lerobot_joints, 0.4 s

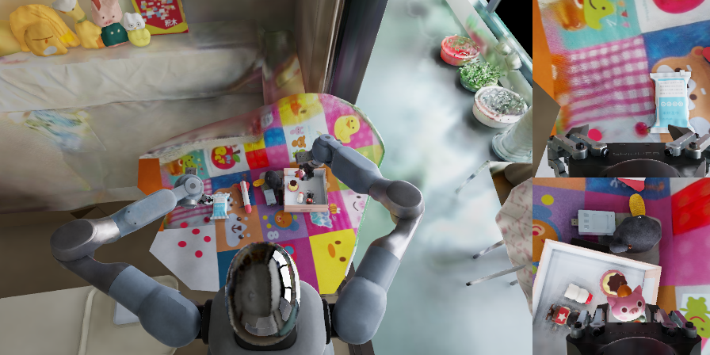R joints 34 56 -80 69 25 -17 -54, 638 -150 120, 21 21 -96, 95 17 24, 46. L joints -46 -31 87 -109 -150 32 -66, 487 296 152, 27 14 -95, 4 -99 -13, 102. Camera -92 -16 1348, 50 2 -86, 0 -100 -2
{"right_j1.pos": 33.7, "right_j2.pos": 56.5, "right_j3.pos": -79.7, "right_j4.pos": 68.8, "right_j5.pos": 24.7, "right_j6.pos": -17.0, "right_j7.pos": -54.1, "right_grip.pos": 44, "left_j1.pos": -45.7, "left_j2.pos": -30.7, "left_j3.pos": 87.0, "left_j4.pos": -108.7, "left_j5.pos": -149.9, "left_j6.pos": 32.1, "left_j7.pos": -65.9, "left_grip.pos": 99}

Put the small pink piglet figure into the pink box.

{"right_j1.pos": 27.4, "right_j2.pos": 53.6, "right_j3.pos": -79.9, "right_j4.pos": 65.8, "right_j5.pos": 21.3, "right_j6.pos": -13.6, "right_j7.pos": -48.2, "right_grip.pos": 0, "left_j1.pos": -45.7, "left_j2.pos": -30.7, "left_j3.pos": 87.0, "left_j4.pos": -108.7, "left_j5.pos": -149.9, "left_j6.pos": 32.1, "left_j7.pos": -65.9, "left_grip.pos": 100}
